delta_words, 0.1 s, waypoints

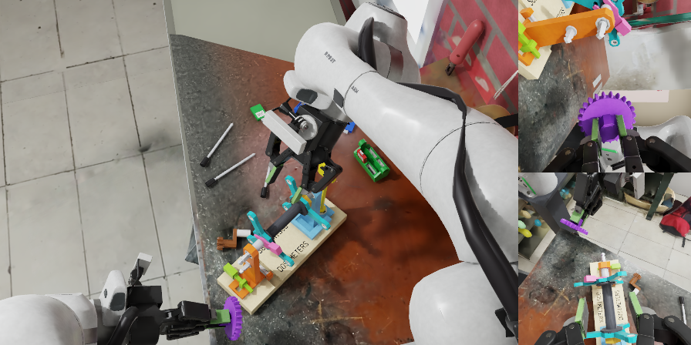R 44 916 517, -42 79 -44, -72 -1 69, 53. L -68 1041 324, 93 32 16, 32 -95 3, 23. Camera 1208, 0 86 51, 100 0 0

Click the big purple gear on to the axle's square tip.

R right 0 tipaway 0 open 1 L left 3 down 4 away 10 tipaway 8 ccw 5 tipright 3 close 23
